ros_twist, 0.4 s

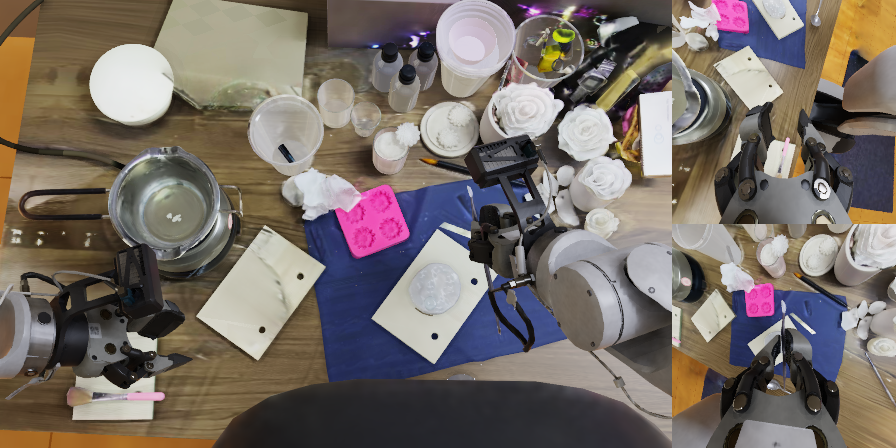R 408 -132 135, 44 36 -82, 37 -91 -20, 5. L 259 207 137, 7 -75 -66, -91 -31 26, 32. Camera 181 25 992, 25 1 -97, 5 -100 0

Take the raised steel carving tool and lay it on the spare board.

right_twist: {linear: {x: -0.009, y: 0.220, z: 0.125}, angular: {x: 0.80, y: -0.57, z: -0.24}}
right_gripper: {position: 0.000}
left_twist: {linear: {x: 0.099, y: -0.164, z: 0.049}, angular: {x: -0.91, y: 0.21, z: 0.52}}
left_gripper: {position: 0.032}
